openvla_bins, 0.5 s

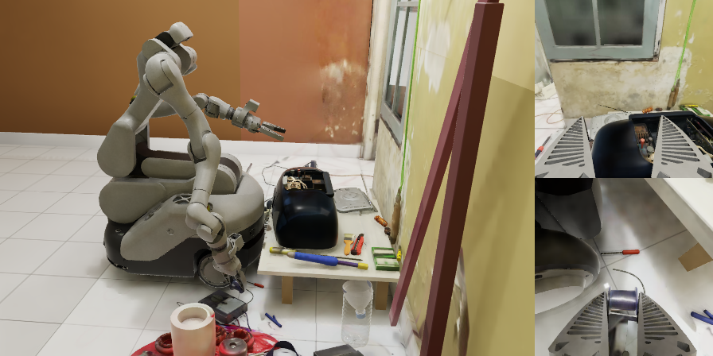R -113 409 1794, 22 74 64, 84 19 -51, 51. L 69 -198 2142, 93 37 4, -10 35 -93, 119. Camera 1065, 0 -94 -34

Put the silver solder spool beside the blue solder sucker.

129 126 126 128 129 128 22 128 128 128 128 128 128 253
